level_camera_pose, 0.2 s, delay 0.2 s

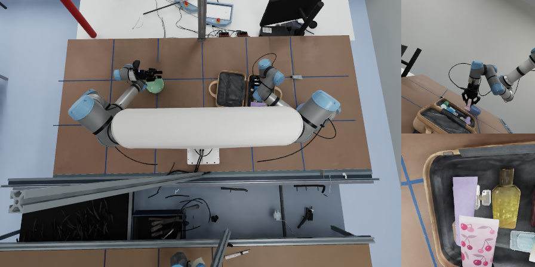R 510 1478 573, 31 90 -29, 15 26 95, 27. L -286 1324 667, 100 0 2, 1 -50 -87, 57. Camera 1620, 0 98 18, 100 0 0
R627870393531590471515526595027 L428831417600500502501450413057

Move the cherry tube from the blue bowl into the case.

R623888393531590471515526596000
